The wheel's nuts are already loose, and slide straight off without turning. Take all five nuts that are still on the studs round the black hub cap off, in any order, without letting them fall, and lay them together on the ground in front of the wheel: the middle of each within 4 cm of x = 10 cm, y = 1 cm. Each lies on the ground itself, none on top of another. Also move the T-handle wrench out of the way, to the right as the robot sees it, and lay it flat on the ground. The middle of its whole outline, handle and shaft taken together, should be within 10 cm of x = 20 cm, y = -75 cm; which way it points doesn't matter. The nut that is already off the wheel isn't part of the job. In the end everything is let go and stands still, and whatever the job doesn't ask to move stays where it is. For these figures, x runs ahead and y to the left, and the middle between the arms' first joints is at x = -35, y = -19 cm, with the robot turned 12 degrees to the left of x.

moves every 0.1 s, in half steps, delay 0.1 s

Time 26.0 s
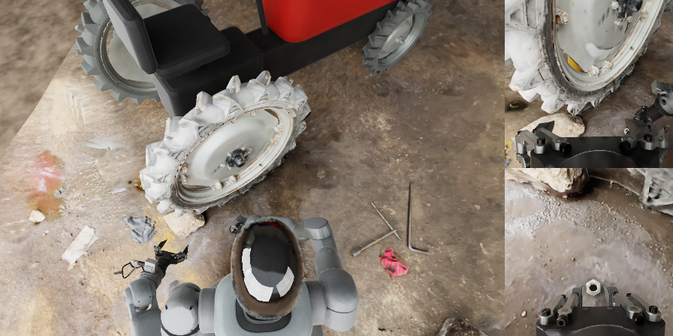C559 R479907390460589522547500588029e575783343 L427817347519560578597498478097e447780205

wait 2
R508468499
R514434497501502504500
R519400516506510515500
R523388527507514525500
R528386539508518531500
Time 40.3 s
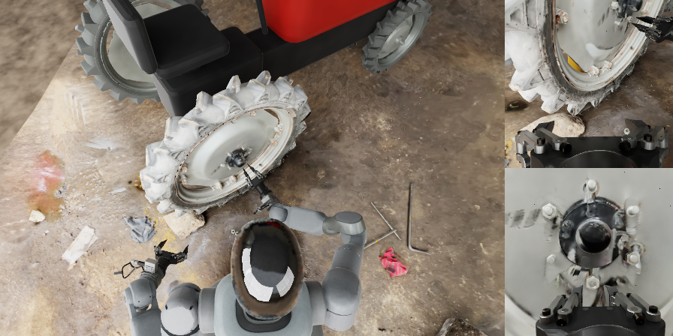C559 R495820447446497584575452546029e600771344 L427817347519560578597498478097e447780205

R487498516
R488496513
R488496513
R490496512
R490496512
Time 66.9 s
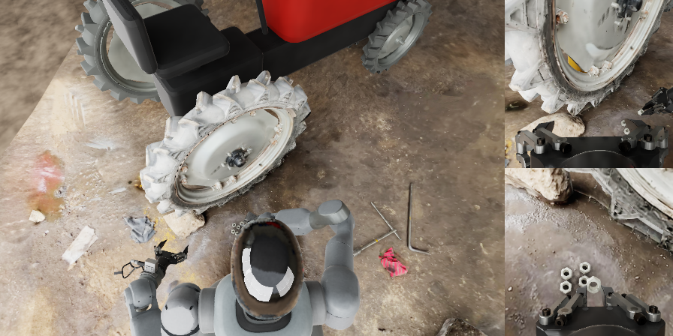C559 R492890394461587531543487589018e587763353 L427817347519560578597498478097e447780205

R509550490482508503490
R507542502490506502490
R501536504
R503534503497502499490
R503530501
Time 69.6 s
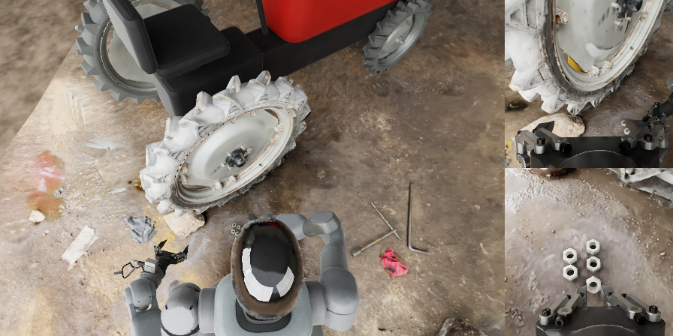C559 R493908392460589522547499588023e581776348 L427817347519560578597498478097e447780205

hold
hold
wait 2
R506476493
R514454491
R524428491500500500508
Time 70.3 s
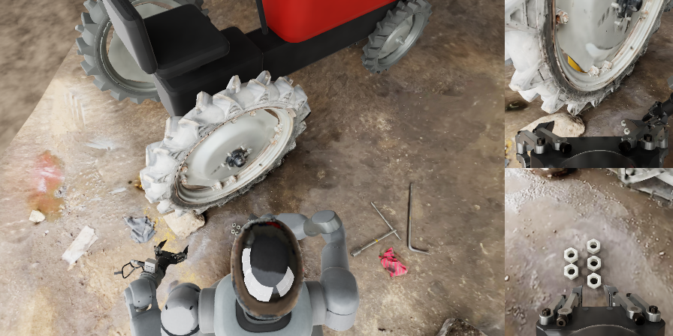C559 R495904391461589522547499588029e585773348 L427817347519560578597498478097e447780205

R533418485500500500508
R533416481499500503513
R534424478499500503509
R528442483500500500509
R519458488500500500505
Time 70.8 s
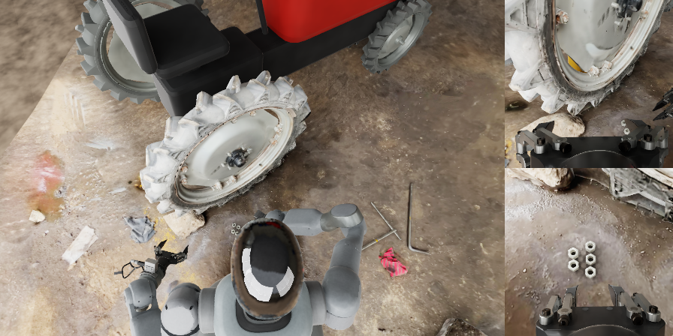C559 R503886388461589522547499588044e598762350 L427817347519560578597498478097e447780205

R508478493e511474506
R506492498e501482508
hold
R499502496
hold
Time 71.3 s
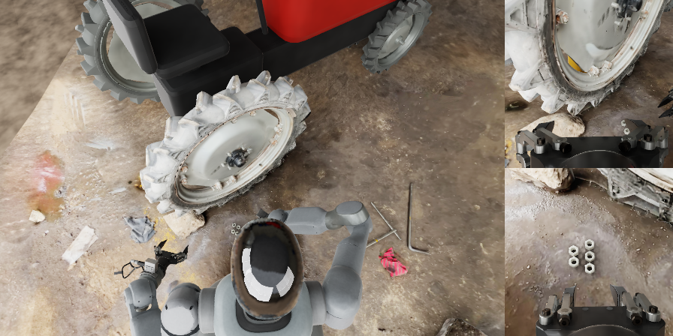C559 R504883387461589522547499588047e601758350 L427817347519560578597498478097e447780205

hold
hold
hold
hold
hold
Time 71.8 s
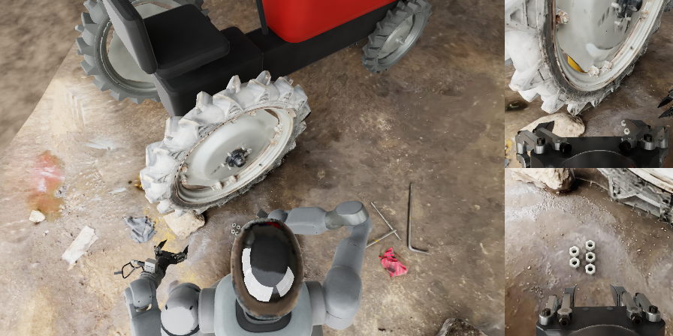C559 R504883387460589522547499588047e601758350 L427817347519560578597498478097e447780205

hold
hold
hold
hold
hold
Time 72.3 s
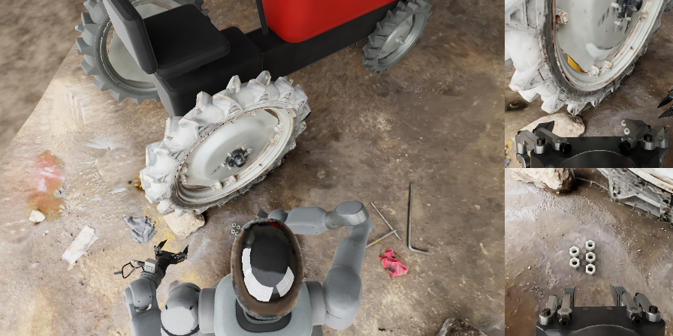C559 R504883387460589522547499588047e601758350 L427817347519560578597498478097e447780205

hold
hold
hold
hold
hold
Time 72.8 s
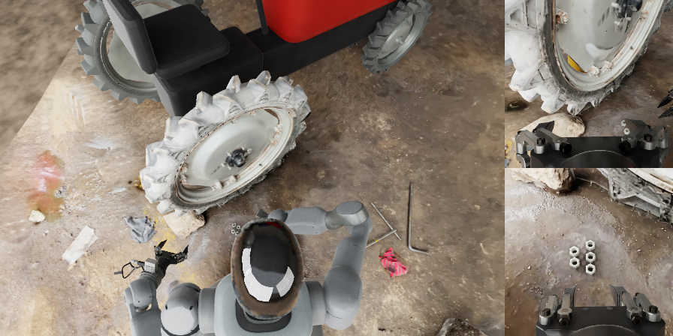C559 R504883387460589522547499588047e601758350 L427817347519560578597498478097e447780205

done
